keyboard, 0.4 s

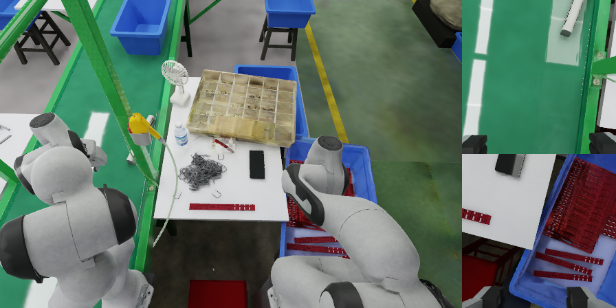R 304 895 456, 1 100 -3, 97 -1 24, 47. L -526 886 519, 0 100 0, 99 0 16, 78. Camera 1158, 2 83 56, 100 -3 0

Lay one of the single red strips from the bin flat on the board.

R> d39 f39 s8 q11
